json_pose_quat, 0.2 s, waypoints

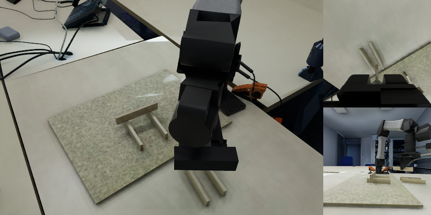R 200 168 80, -2 0 -100, 85 -52 -1, 6. Camera 428 440 496, -35 -64 -68, -87 49 -1
{"arm": {"position": [0.200, 0.168, 0.080], "rotation": [0.004, -0.872, -0.490, 0.007], "gripper": 0.006}}

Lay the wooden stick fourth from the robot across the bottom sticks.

{"arm": {"position": [0.222, 0.124, 0.093], "rotation": [0.003, -0.965, -0.263, 0.008], "gripper": 0.000}}
